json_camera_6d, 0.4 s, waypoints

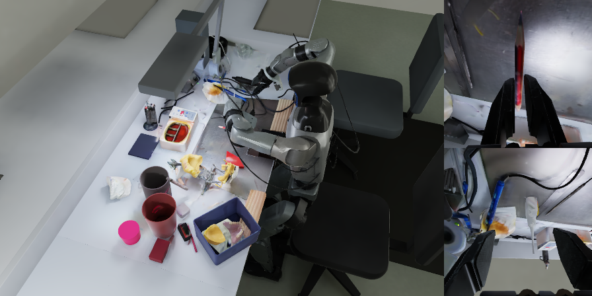R 137 -259 1568, -60 50 63, -4 76 -65, 60. L 42 -81 1477, -3 45 89, -27 86 -44, 7. Camera 1125, 0 -65 -76
{"right": {"position": [0.137, -0.259, 1.568], "rotation": [0.801, 0.409, 0.436, -0.037, 0.762, -0.647], "gripper": 0.060}, "left": {"position": [0.042, -0.081, 1.477], "rotation": [0.964, 0.249, -0.095, -0.265, 0.860, -0.436], "gripper": 0.007}}

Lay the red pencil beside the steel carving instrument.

{"right": {"position": [0.137, -0.259, 1.568], "rotation": [0.801, 0.409, 0.437, -0.036, 0.762, -0.647], "gripper": 0.060}, "left": {"position": [0.042, -0.088, 1.511], "rotation": [0.957, 0.270, -0.105, -0.289, 0.870, -0.400], "gripper": 0.000}}
